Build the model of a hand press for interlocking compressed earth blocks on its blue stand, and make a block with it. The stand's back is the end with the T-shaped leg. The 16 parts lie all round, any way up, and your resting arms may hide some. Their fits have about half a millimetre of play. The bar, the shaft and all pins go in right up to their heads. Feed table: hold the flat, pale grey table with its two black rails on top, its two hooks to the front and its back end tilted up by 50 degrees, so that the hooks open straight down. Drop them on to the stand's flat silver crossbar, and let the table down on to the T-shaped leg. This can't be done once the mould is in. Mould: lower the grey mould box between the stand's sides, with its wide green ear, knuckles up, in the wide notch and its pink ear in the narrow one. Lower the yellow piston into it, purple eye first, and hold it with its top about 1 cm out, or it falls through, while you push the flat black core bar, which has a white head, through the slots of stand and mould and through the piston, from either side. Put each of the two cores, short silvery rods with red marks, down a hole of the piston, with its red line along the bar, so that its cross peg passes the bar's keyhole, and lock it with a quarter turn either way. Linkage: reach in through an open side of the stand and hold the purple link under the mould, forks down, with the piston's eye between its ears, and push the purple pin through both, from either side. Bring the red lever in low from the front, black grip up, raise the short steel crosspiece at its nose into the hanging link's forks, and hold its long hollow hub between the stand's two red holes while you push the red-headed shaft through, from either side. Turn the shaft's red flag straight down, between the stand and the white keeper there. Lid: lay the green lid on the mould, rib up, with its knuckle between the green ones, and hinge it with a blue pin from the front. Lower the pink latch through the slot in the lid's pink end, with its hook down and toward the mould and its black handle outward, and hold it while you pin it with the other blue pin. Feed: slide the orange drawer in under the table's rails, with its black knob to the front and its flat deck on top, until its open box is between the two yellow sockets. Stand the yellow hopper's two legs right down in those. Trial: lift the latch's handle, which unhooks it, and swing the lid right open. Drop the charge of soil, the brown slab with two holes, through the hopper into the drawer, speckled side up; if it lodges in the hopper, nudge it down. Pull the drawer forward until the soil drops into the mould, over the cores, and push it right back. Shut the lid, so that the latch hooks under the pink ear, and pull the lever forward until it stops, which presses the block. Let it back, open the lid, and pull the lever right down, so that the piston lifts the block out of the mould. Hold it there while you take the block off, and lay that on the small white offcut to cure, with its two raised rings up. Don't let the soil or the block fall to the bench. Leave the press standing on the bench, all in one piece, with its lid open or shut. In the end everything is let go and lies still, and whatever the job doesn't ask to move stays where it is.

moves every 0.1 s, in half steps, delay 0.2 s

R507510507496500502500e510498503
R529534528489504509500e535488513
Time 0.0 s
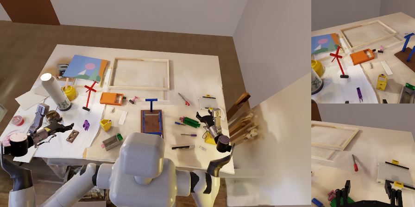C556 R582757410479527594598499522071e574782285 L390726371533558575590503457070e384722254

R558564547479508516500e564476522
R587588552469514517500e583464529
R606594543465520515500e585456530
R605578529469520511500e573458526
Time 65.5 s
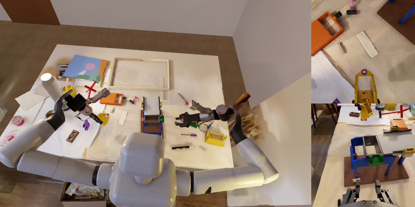C556 R538745383413549509511501599031e623712303 L421756392518597519572500431042e376679310

R556540471499512494500
R556542471499506492500
R557544469501502488500
R554542473501502486500
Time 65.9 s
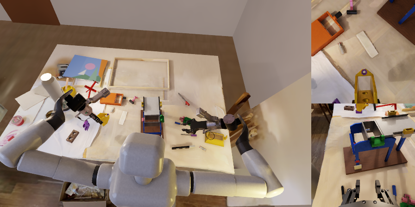C556 R548752378416551516518499598031e623713290 L421756392518597519572500431042e376679310

R552542473499496484500
R552544471498490482500
R548540478499492486500
R546542476497488486500
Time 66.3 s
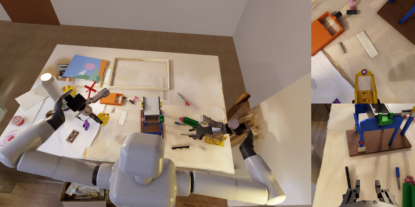C556 R559760372421560514515497599031e623713284 L421756392518597519572500431042e376679310

R546544476495484486500
R538540480497484488500
R521524490497492494500
R517522490498492496500
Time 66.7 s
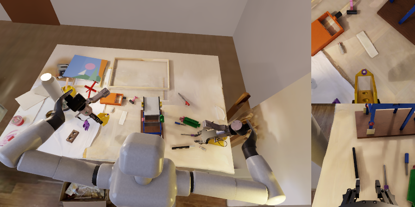C556 R568768368427568506505497600031e623713285 L421756392518597519572500431042e376679310

R519524488498490496500
R519526488495490494500
R515522491498492496500
R513520491496492496500
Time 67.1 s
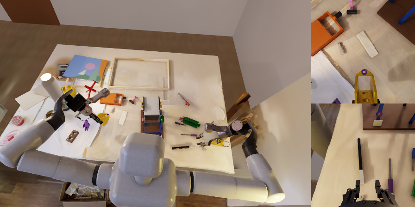C556 R572772366429570501499497600031e623713287 L421756392518597519572500431042e376679310

R513518491494494497500
R511516489494492499500
R511518489494492499500
R511518489492492497500
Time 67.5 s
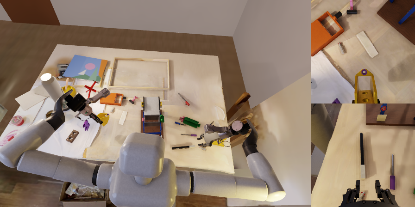C556 R573774365431572499495497600031e623712288 L421756392518597519572500431042e376679310

R509516489492494499500
R507512489492494499500
R505510491494496499500
R503508494494498501500
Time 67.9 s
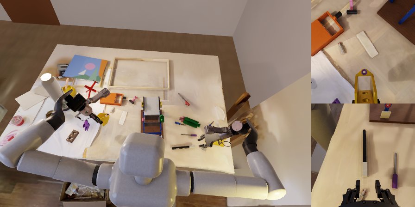C556 R575776365432573497492497600031e623711289 L421756392518597519572500431042e376679310

R503508494
R504506496
R504504496e499506492
R504502498e499508490
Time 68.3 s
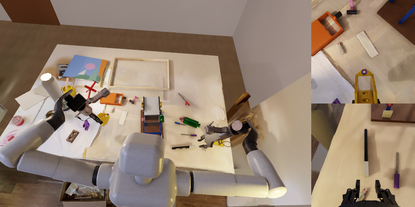C556 R575777364431573494491499600031e623709291 L421756392518597519572500431042e376679310

R504502498e501508490
Re501508490
Re501508490
Re501510490
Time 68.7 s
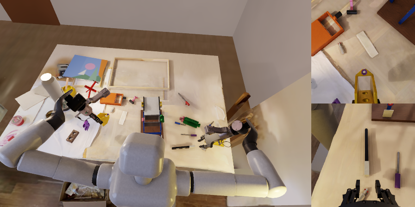C556 R575777364432573494491500600031e623709291 L421756392518597519572500431042e376679310

Re501510490
R496506498
R492510499
R480522498502500500500
R472530499e500506502
R469534493500498502500
R469534495
R472528497
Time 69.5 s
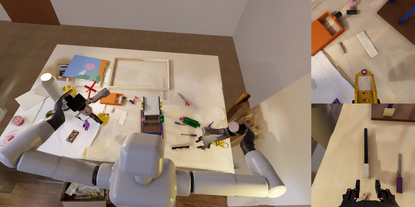C556 R572782364432573495491498600031e623710291 L421756392518597519572500431042e376679310

R476518498e500516498
R484512499502500500490e500502500
R490504503504500500490
R496502500502500500493
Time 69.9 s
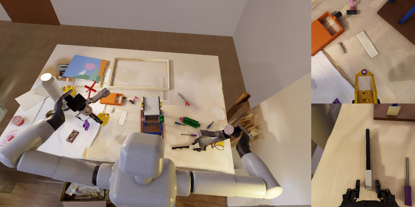C556 R567787363431572494491499600030e623716291 L421756392518597519572500431042e376679310

R498502498
R498500498500500500478
R498500500500500500478
R498500500500500500488e500508498
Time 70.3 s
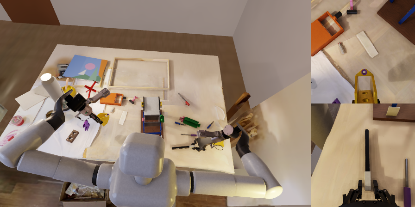C556 R567787363431572495491498600022e623715291 L421756392518597519572500431042e376679310

R498502500500500500489
R500504496498500500489
R500502496498500500489
R500496500
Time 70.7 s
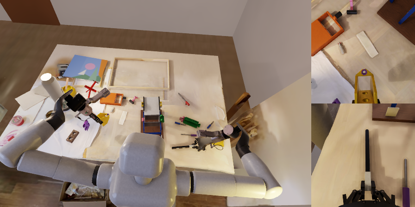C556 R566787363431572495491497600012e623716291 L421756392518597519572500431042e376679310

R498492500
R498472500
R500454500
R502438500
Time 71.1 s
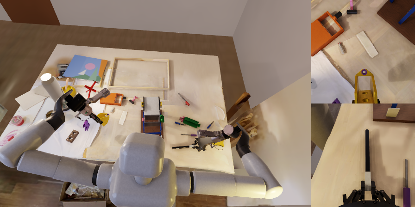C556 R566786363431572495491498600012e623714291 L421756392518597519572500431042e376679310

R502428500e490426499
R502440500
R502458500
R500480500
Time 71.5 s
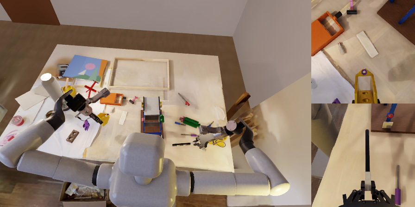C556 R566773363431572495491498600012e622701291 L421756392518597519572500431042e376679310

R500492500e496484502
Re496486504
hold
hold
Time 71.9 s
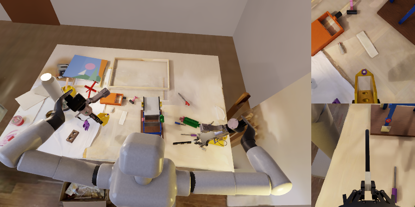C556 R566769363431572495491498600012e621697291 L421756392518597519572500431042e376679310

hold
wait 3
L494500505502500502490e500502498
L480496518509500505490e497504492
L459490534517498509490e493508485
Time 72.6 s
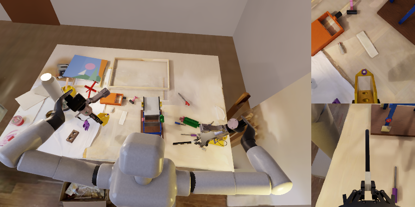C556 R566769363431572495491498600012e621696291 L421756392517597519572501431042e376679310

L438482550527498512490e490514477
L421472561534498517490e487520469
L410462568538498521490e485524467
L404454571542498522490e485530465
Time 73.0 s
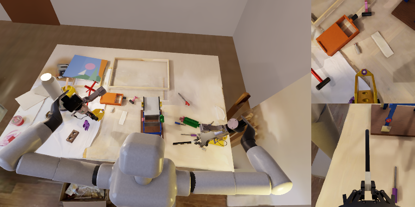C556 R566769363431572495491498600012e621696291 L411754400509594533572516432042e374681306

L400446571544500524490e485534465
L402436569547502528490e483540467
L408428567547504530490e483544471
L421424561545506530490e486546475
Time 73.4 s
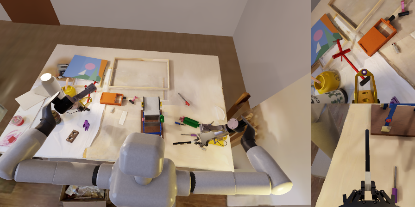C556 R566769363431572495491498600012e621696291 L390744414493580559565549442042e372686300

L433422556545506530490e486546481
L448420551543508530490e489546487
L464422543539512531490e489544493
L480424540535512529490e492542499
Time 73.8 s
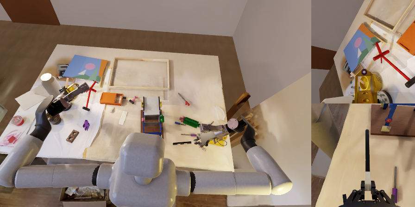C556 R566769363431572495491498600012e621696291 L374729427480554582548578460042e369695296

L491430535531512527490e492538505
L505436530528512526490e495532507
L510444525524512524490e497526506
L514454519520510518490e497520508
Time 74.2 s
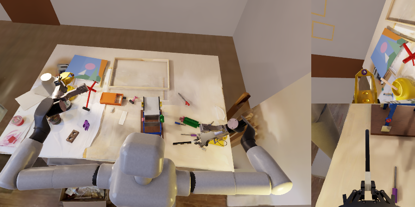C556 R566769363431572495491498600012e621696291 L370714434478528593526594478042e367703296

L511466513513508513490e499516506
L509478509509506509490e498510504
L504490504e500504502
L502496502
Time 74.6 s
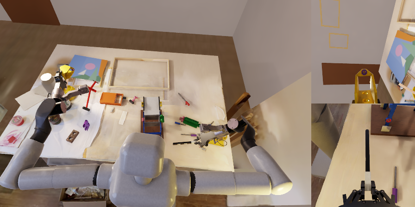C556 R566769363431572495491498600012e621696291 L372706438481515597513598488042e366706297

L502496502
L502496502
L502496500
L502496500
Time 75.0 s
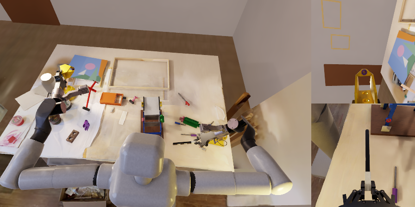C556 R566769363431572495491498600012e621696291 L372706438482513597512599488042e366707297

L502496500
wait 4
L504496502e500502502
L509492505504502504490e499506506
L519488512509504509490e499510510
L534486519513508515490e497514516
L550482524516514521490e498518520
L564476524518518524490e498520526
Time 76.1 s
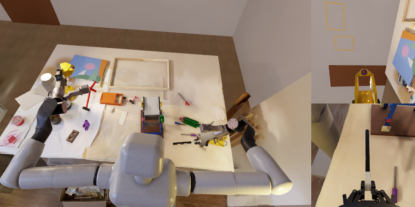C556 R566769363431572495491498600012e621696291 L373704439482509598508599492042e366708298

L581468525523520528490e499520530
L602462523527524532490e499520538
L626462519529528535490e502518542
L645462509530532537490e504514546
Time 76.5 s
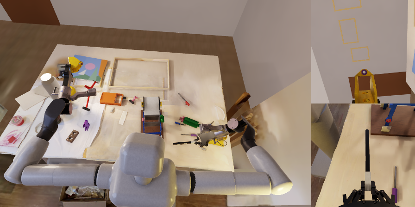C556 R566769363431572495491498600012e621696291 L387697444495490599486599509042e366712303

L666466497532538541490e507510550
L683472483534542545490e507504552
L696484468534544547490e511498553
L700492450534546547490e513490553
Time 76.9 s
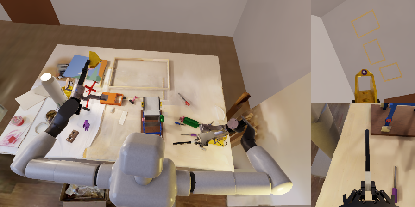C556 R566769363431572495491498600012e621696291 L417688445525470592464585537042e367714312

L701508432535550549490e513484553
L691528416533550553490e515478551
L676548408531550553490e516474547
L656562401531548551490e518470543
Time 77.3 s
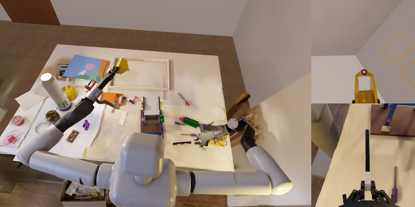C556 R566769363431572495491498600012e621696291 L457689433565466568456556570042e369713322

L634578401527546552490e520466538
L608590404523542552490e519464532
L580594410521540550490e518464526
L555594421518536547490e516464523
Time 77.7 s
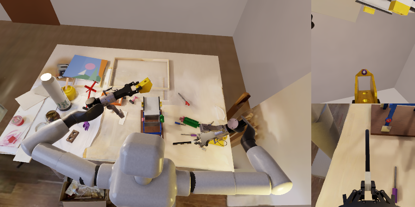C556 R566769363431572495491498600012e621696291 L487703413592485536468523592042e373707330

L536590434516530541490e516466519
L521580448513524535490e513470515
L510566459509518529490e511476509
L503546472506514522490e509482507
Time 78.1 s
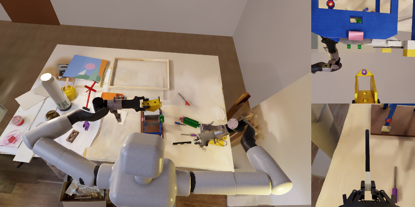C556 R566769363431572495491498600012e621696291 L497722398598513512487504599042e376700335

L501526484503508512490e504490504
L501512494e502496502
L500504500
hold
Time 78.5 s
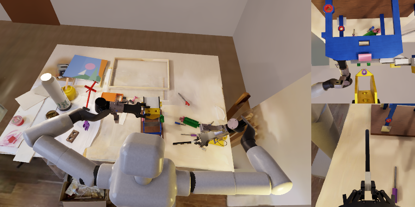C556 R566769363431572495491498600012e621696291 L498730393597526505496499600042e377697336

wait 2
R501502508504500498490e500502500
R502506526512504495490e500504498
R505510550521508490490e502504496
R509508572533512485490e501504494
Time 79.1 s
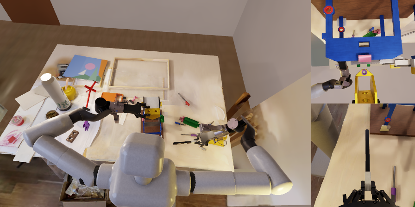C556 R567770364432573497491496600012e621696291 L498730393596526505496499600042e377697336

R510498589542514480490e501504492
R511484597548512480490e501506492
R509468604553510483490e501508494
R507454602553510485490e501508494
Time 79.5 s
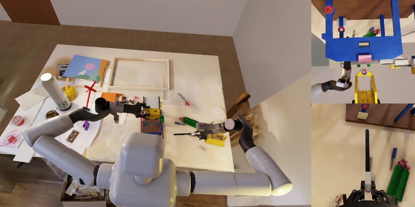C556 R569771380442579522498471596012e621696290 L498730393596526505496499600042e377697336

R504444590551508485490e501506494
R501440574547504488490e501506494
R499448554537502493490e501506494
R497466532522502496490e500504498
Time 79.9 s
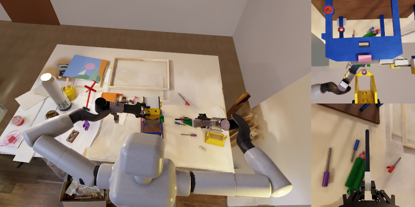C556 R571762400453570554498439579012e621697289 L498730393596526505496499600042e377697336

R497486512508502499490e500502500
R498496504
hold
hold
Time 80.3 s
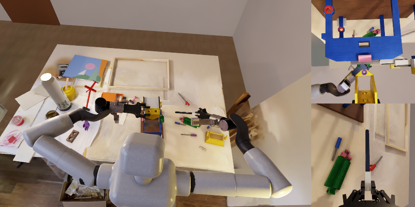C556 R570756406456564563498429570012e622698289 L498730393596526505496499600042e377697336

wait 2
R504500504502500498490e500500500
R509502509508500497490e500502498
R514504517514500499490e502506498
R516508523520500498490e502510498
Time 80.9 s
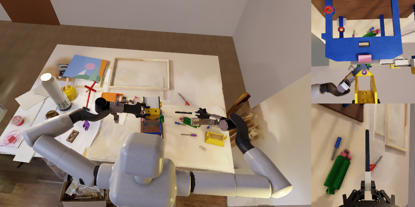C556 R571756406456563564497428569012e622699289 L498730393596526505496499600042e377697336

R516508527526500496490e502512498
R514510523528498497490e502516498
R508510517530496499490e504518498
R501510510532492499490e504518500
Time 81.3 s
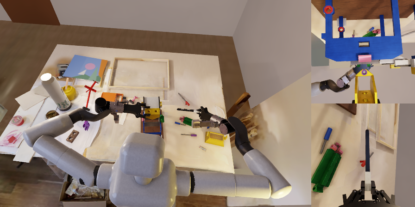C556 R574757411457553574495417556012e622700288 L498730393596526505496499600042e377697336

R488510499532488499490e502520500
R479510488530486503490e502520500
R468510477531482505490e502520502
R463510467529478507490e502520502
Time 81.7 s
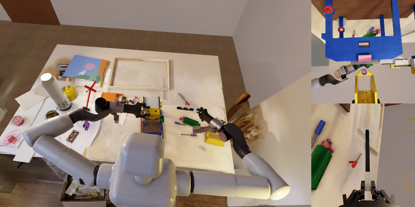C556 R573758413453534581491406534012e623704288 L498730393596526505496499600042e377697336

R458512456525478510490e502520502
R457510452521478510490e502518502
R457508448517478510490e502516502
R463506449513480513490e500514502
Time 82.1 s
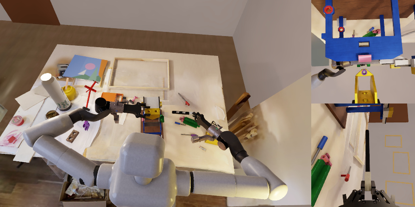C556 R565759406439515578492401512012e623708289 L498730393596526505496499600042e377697336

R470506455509484511490e500512502
R477504466507488507490e500508502
R486500479505492506490e500504502
R495500492e500502500
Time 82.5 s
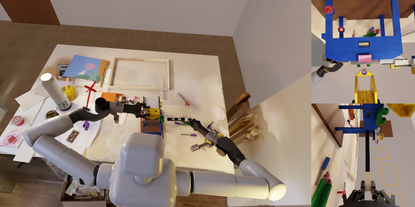C556 R558759396428503570498400502012e623710289 L498730393596526505496499600042e377697336

R500504498
hold
hold
hold
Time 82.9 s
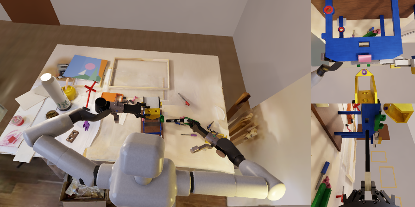C556 R556759394427500568500400501012e623711289 L498730393596526505496499600042e377697336

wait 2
L500504500
L500508500
L498514500
L498518500500500502490
L498520500
L500520500
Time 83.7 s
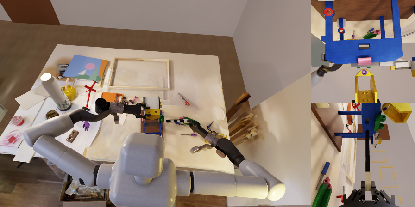C556 R556760394427500568500400501012e623711289 L498732393596526505496499600042e377698336

L500522500
L500522500
L498520502
L498520502
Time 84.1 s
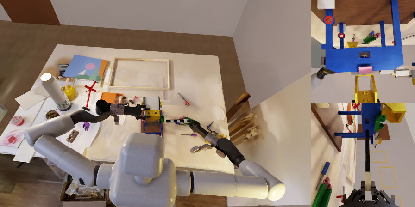C556 R556760394427500568500400501012e623711289 L498735393596526505496498600042e377698337

L498520502
L498524500
L500520500
L500520500
